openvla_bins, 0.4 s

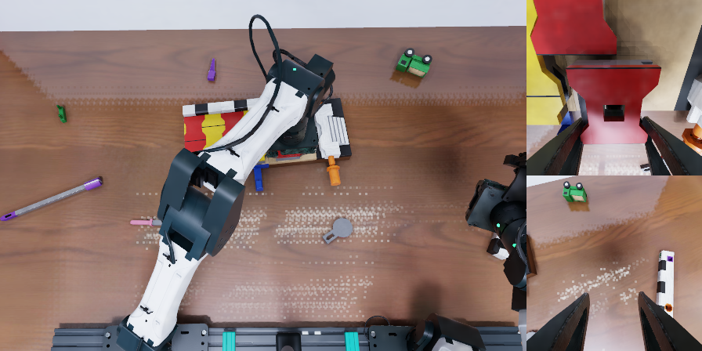R 381 26 611, 25 -38 89, 94 30 -14, 44. L 53 -50 798, 1 37 93, 99 -10 3, 52. Camera 794, -2 -35 -93

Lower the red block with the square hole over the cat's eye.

128 128 128 128 128 128 124 128 128 128 128 128 128 31
